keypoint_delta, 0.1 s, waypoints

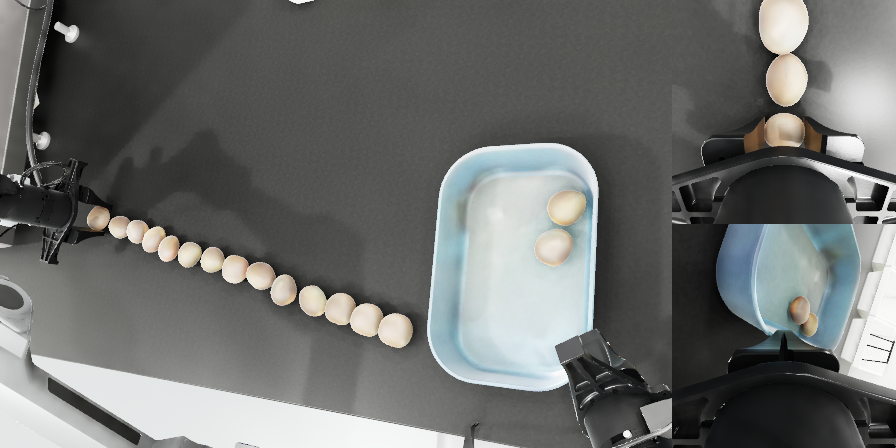R -105 623 47, -30 59 75, -24 -81 53, 0. L -858 671 288, -8 99 10, -37 6 -93, 39. Camera 693, -50 83 26, 86 52 0

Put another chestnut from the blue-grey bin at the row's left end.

R500501500500498501500498501 L501503500497502491504500509
